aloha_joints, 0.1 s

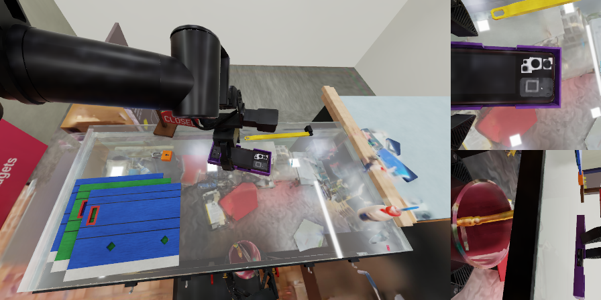R joints 13 -40 82 -95 -6 -29 -66, 139 -60 59, 91 23 -35, 25 -97 0, 85. L joints 85 163 73 -96 48 49 -39, 413 -56 176, -7 -25 -97, -96 28 0, 98. Camera 164 26 656, 50 -10 -86, -8 -99 7
[1.477, 2.852, 1.266, -1.676, 0.835, 0.847, -0.687, 0.95, 0.224, -0.700, 1.426, -1.661, -0.097, -0.510, -1.147, 0.83]

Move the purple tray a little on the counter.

[1.493, 2.850, 1.285, -1.675, 0.815, 0.859, -0.705, 0.76, 0.204, -0.686, 1.412, -1.679, -0.128, -0.484, -1.134, 0.61]
